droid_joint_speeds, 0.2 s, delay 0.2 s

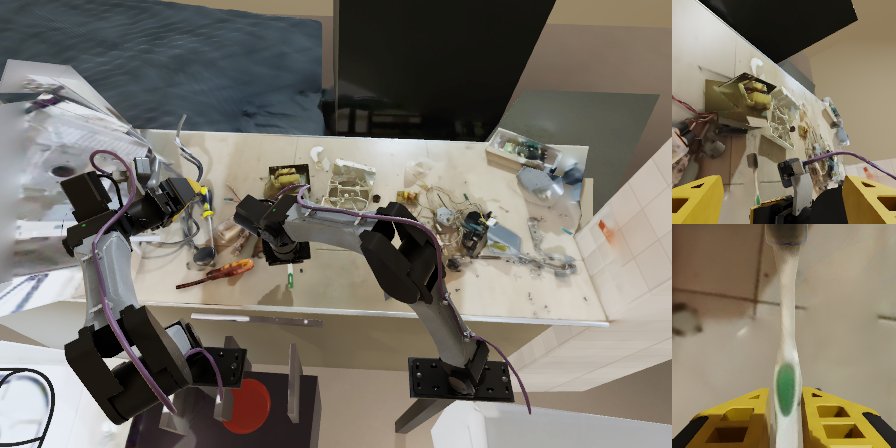R joints 61 126 99 -54 12 51, 253 103 50, 26 3 -96, 16 -99 1, 12. L joints 34 59 44 -32 63 -16, 280 292 241, 76 -56 -33, -8 -59 81, 60. Camera -193 -21 877, 55 2 -84, 5 -100 1

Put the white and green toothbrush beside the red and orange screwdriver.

[0.05, 0.01, -0.03, 0.11, -0.09, -0.51, 0.91, 0.00, 0.00, 0.00, 0.00, 0.00, 0.00, 0.36]
